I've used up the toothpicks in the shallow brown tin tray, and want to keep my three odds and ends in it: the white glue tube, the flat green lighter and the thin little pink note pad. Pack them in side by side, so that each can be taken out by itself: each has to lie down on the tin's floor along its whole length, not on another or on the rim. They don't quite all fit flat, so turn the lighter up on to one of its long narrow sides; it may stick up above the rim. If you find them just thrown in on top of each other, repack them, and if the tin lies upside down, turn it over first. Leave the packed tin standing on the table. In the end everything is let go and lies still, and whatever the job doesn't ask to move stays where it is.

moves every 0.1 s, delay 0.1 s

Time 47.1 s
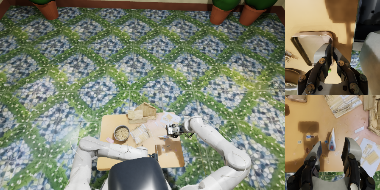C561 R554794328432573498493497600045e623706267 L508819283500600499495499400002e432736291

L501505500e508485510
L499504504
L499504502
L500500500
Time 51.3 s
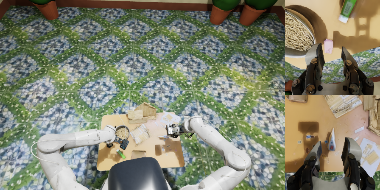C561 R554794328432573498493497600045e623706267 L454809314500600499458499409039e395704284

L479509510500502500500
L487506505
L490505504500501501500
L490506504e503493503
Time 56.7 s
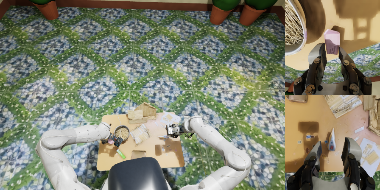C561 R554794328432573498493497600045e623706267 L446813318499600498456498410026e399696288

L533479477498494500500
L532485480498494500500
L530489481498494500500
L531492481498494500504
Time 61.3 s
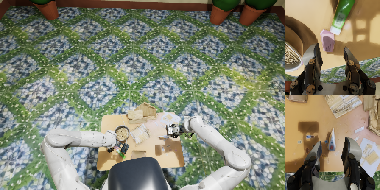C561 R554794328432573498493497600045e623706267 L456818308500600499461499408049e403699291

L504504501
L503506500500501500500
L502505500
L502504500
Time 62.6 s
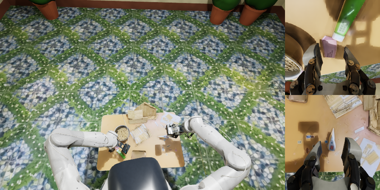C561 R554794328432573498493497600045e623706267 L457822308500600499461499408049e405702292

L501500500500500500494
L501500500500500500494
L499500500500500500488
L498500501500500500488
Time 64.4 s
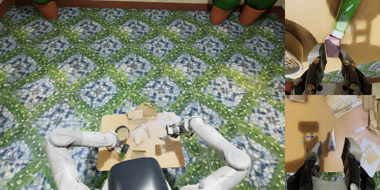C561 R554794328432573498493497600045e623706267 L456820308499600499460499408027e404700291

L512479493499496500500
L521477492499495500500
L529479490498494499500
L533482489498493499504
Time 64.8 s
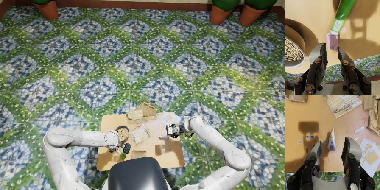C561 R554794328432573498493497600045e623706267 L462812304499600496468496405022e405697292

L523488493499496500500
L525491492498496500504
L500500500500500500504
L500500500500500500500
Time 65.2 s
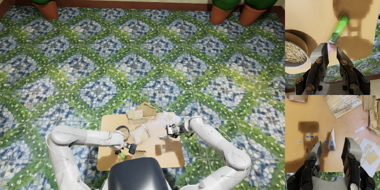C561 R554794328432573498493497600045e623706267 L470808301499600494471494404014e409696294

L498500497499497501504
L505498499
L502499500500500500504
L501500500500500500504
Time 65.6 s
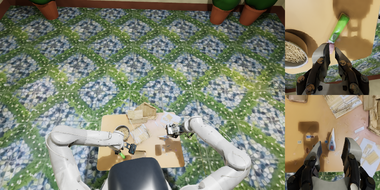C561 R554794328432573498493497600045e623706267 L468809301498600493474493404008e409696294

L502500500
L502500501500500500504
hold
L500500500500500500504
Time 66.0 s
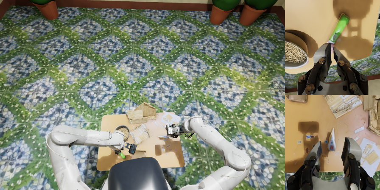C561 R554794328432573498493497600045e623706267 L469808301498600493474493404002e409696294

L500500499500500500504
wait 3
L494501503500501497516
L488502505500501495516
L480505507499501494527
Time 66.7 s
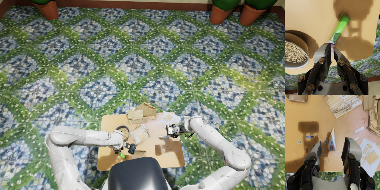C561 R554794328432573498493497600045e623706267 L467809302502600493473494404013e406696292

L480507508499502493518
L485506507500500495511
L488507504500500496515
L490508504500501496513
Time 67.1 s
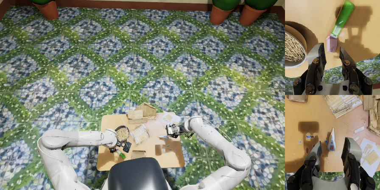C561 R554794328432573498493497600045e623706267 L462811304510599492470496405035e399697288

L488509504499500497509
L491507503499500498500
L494504502
L495504502500501499500
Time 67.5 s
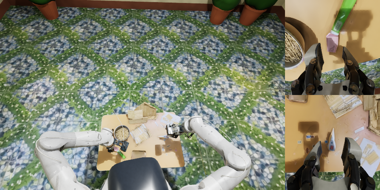C561 R554794328432573498493497600045e623706267 L459814306513599491470496405043e397698286

L495505502500501498500
L493506502500500498500
L493506502
L494505502500500499500
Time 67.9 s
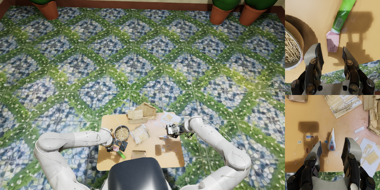C561 R554794328432573498493497600045e623706267 L457815306516598491469497405043e395699285

L497503501e496504496
L498501500
hold
hold
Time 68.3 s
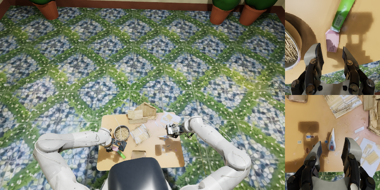C561 R554794328432573498493497600045e623706267 L456816307517598491469497405043e395700284

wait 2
L501502500500502500500
L503504499
L504504499
L504505499500501500500
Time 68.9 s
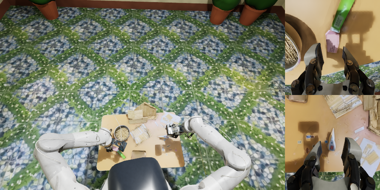C561 R554794328432573498493497600045e623706267 L457817306516598491467497406043e395701285

L504506499500502500500
L504506499
L502506499
L502507500
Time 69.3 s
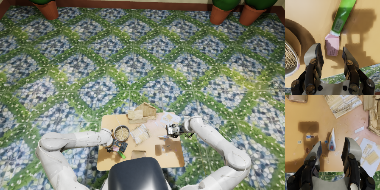C561 R554794328432573498493497600045e623706267 L458819306516598490465497406043e397702286

L502506499
L502505499
L501504499
L501504500
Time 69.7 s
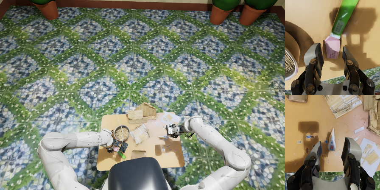C561 R554794328432573498493497600045e623706267 L458821306516598490465497406043e397703287

L502504500
L502504499
L500500500
L500500500
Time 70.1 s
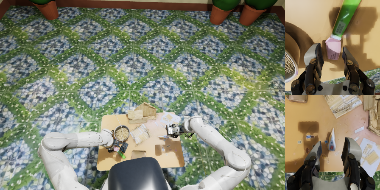C561 R554794328432573498493497600045e623706267 L458822306516598491465497406043e398704287

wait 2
L500500500500500500495
L500500500500500500495
L500500500500500500492
L500500500500500500492
L500500500500500500492
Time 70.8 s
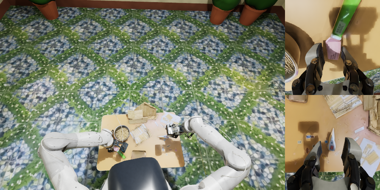C561 R554794328432573498493497600045e623706267 L458822306516598491465497406035e398704287

L500500500500500500492
L500500500500500500492
L500500500500500500492
L500500500500500500495
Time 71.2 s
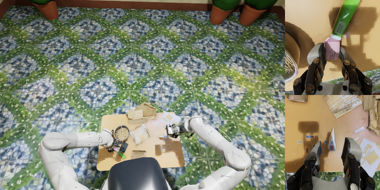C561 R554794328432573498493497600045e623706267 L458822306516598491465497406029e398704287

L500500500500500500495
L500500500500500500506
hold
hold
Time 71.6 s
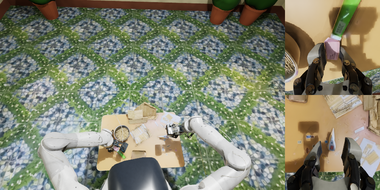C561 R554794328432573498493497600044e623706267 L458822306516598491465497406029e398704287

hold
L500498500
L500496500
L500495500
L500494500
L500496500
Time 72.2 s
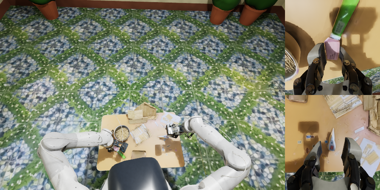C561 R554794328432573498493497600044e623706267 L458821306516598490465497406029e397703287

L501498501
hold
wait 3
L502494500
L503489499
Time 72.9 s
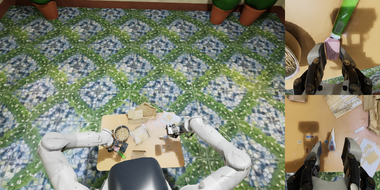C561 R554794328432573498493497600044e623706267 L458820306516598490465496406029e398702287

L511486496499497502500
L518487493499495503500
L530490490498496503500
L534493487497495504500
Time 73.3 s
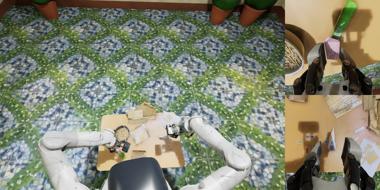C561 R554794328432573498493497600044e623706267 L464815303512599489472493404029e400701289

L523496491499497502500
L522498490499497503500e514509508
L527499487497494505500
L525499489498497502500
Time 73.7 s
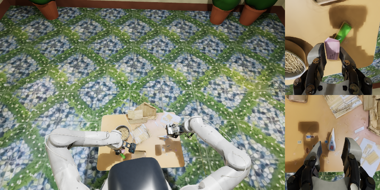C561 R554794328432573498493497600044e623706267 L473814299508599488478490403029e406703293

L523500491499497502500
L526500489498494504500
L524500490498497502500
L519501493498497502500
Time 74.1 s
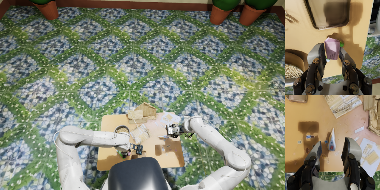C561 R554794328432573498493497600044e623706267 L484813295504599486485486402029e416706297

L517502492498496503500
L519501492499497502500
L515501494499497502500
L509501496e506509501
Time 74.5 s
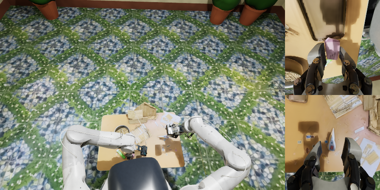C561 R554794328432573498493497600044e623706267 L490813292501599484491484402029e422709299

L508501497499499501500e504509500
L507502497
L508501496499498501500
L507501496
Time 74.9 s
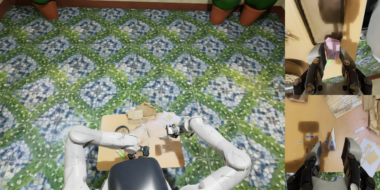C561 R554794328432573498493497600044e623706267 L493814291500599483493483402029e425711299

L508501496500498501500
L507502496
L505501497
L502501499
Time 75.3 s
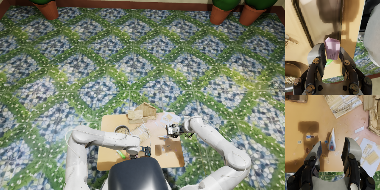C561 R554794328432573498493497600044e623706267 L495814289499599483494483402029e427712299

hold
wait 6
L503500499497499500500
L506501499494499500500
L505501501496500500500
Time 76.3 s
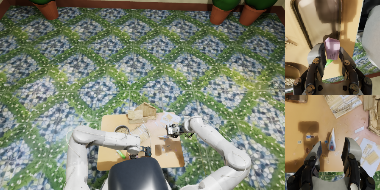C561 R554794328432573498493497600044e623706267 L496814289499598479495479402029e429713299

L505502501496500500500
L506502499494500500500
L505501500495499500500
L506501501496499500500
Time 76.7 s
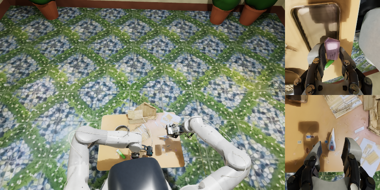C561 R554794328432573498493497600044e623706267 L498815289499596472496472404029e431715299

L507502500495500500500
L506502500495500500500
L503504501497500500500
L502506501498500500500
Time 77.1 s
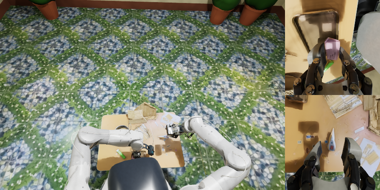C561 R554794328432573498493497600044e623706267 L501816289499594466496466406029e434716299

L501504500
L500505500
L500507500
L499506499
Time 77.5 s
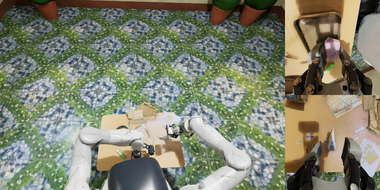C561 R554794328432573498493497600044e623706267 L501818288499594465496465406029e435718299

L499505500
L499505501
L499505500
L499504500
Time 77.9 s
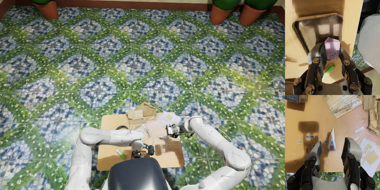C561 R554794328432573498493497600044e623706267 L501819288499594465496465406029e435719299

L500504500
L500505501
L499505500
L500500500
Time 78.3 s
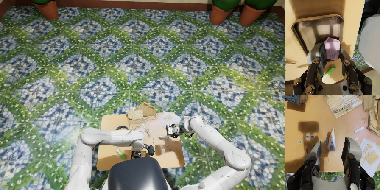C561 R554794328432573498493497600044e623706267 L501820288499594465496465406029e436719299

hold
hold
L499499500
L499498501
L499498501
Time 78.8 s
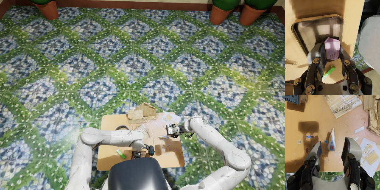C561 R554794328432573498493497600044e623706267 L501820288499594465496465406029e436719299

L499499502
hold
hold
R500503500500499497500 L499498500500500500514
R500505500500499495500 L499497498500500500505
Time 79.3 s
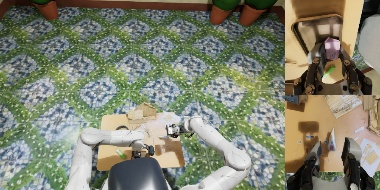C561 R554794328433574498493497600044e622706268 L501820288499594465496465406032e436719299

R500506499501499493500 L500498497
R500508499501500492500 L500499497
R499508499501499491500e491485510 L500500496
R499508499501499491500e489483512 L500500495
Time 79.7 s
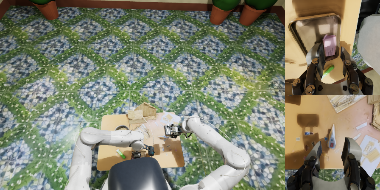C561 R554798328441581498493497600044e621704270 L501819287499594465496465406035e435719299

R502508500501499490500 L499499496
R502509499501499490500 L499497497
R500508499501499491500 L499491501
R499508499501499491500 L498486505
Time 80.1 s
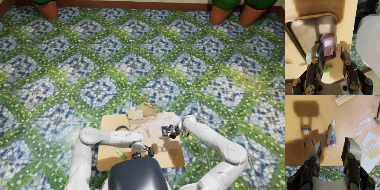C561 R555801328453588499491497600044e617699274 L501818286499594465496465407035e433717299

R500509500501499491500 L488483509502504499500
R500508499500499491500e486490512 L478482509504507498500
R500507499500499492500e486490511 L469485509505509498500
R501506500501499493500 L466488507505510498500
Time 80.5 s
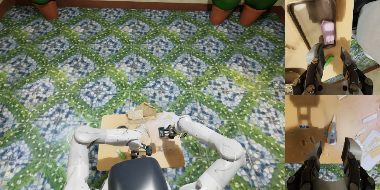C561 R555804328465594498490498599044e613697278 L493811289498595469487469406035e427712299

R501506500501499494500 L465490506505510499500
R500506499500499494500 L466489506505510499500e468490490
R500506499500500493500 L466489506505510498500e466492487
R500507499501500493500 L466490505505510498500
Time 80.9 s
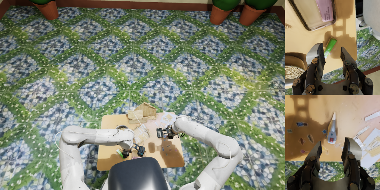C561 R555807329473596499490498599044e609695282 L479807293496597476473476407035e414706296

R500507498501499494500 L466490505505510498500
R500507498500499494500 L465489505505510498500
R501507498500499494500 L465489506505510498500
R501506499500499494500 L466490505504510498500
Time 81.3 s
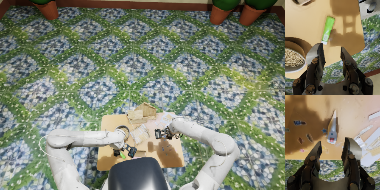C561 R555809328482598500489498599044e605694284 L465803296496599484458484411035e401702289

R501506499500500494500 L466490505504510498500
R500506500500500493500 L465490505505509498500
R501507500500499493500 L466490505505509498500
R500506500501499494500 L469490504504509498500
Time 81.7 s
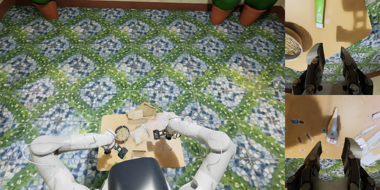C561 R555811328491600499488499599044e601694287 L451799299497600492445491417035e389698279

R501505500501500496500 L475492504504507499500
R500504499500500497500 L480493503503505499500e488489482
R501503499 L489496501501503499500e495487492
R501503500500500498500 L489496502501503500500
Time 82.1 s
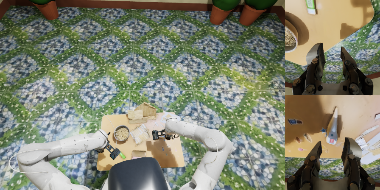C561 R555813328495600500488499599044e599694289 L444796301499600495438496421035e383696271

R501503500500500497500 L489497502502503500500
R500503499 L489497501502502499500
L492497501501503499500e498488495
R501502500500500498500 L493498501e501484499
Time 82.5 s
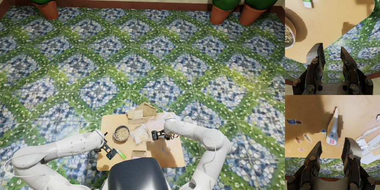C561 R555813328498600500488500599044e597695290 L440795301500600497435498424035e380694267

L492498502501502501500
L492498502502502500500
R501502500500500498500 L493498501501502499500
L496499499e501490499
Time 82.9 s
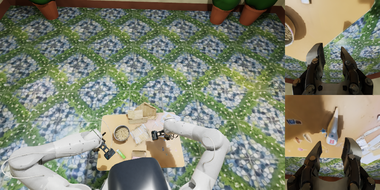C561 R556814328500600500488500599044e596695290 L437794302500600499433499426035e380690266

Le503490503
L498499501
hold
hold
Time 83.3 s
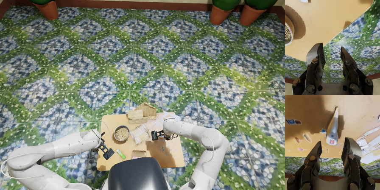C561 R556814328500600500488500599044e596695291 L436794302500600499433500426035e380689266

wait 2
R498502500
R497505500
R497504499
R496504500
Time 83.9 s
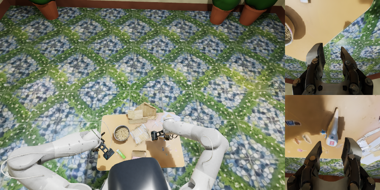C561 R555815328501600500488500599044e595696291 L437794302500600499433499426035e380688266

R495505500
R495505500501501501500
R497505500
R498506499
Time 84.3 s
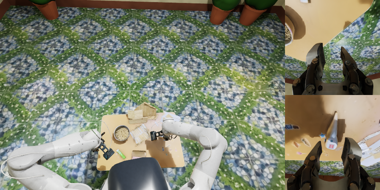C561 R554817328501600501489499599044e594697292 L437794302500600499433499426035e380688266

R499506499
R499506500
R499507500
R499506500
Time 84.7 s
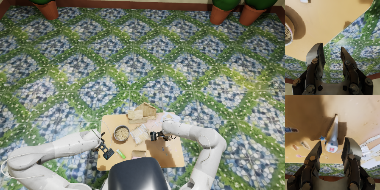C561 R554820328500600501489499599044e594699292 L436794302500600499433499426035e380688266

R499505500
R499504500
R499504500
R499504500
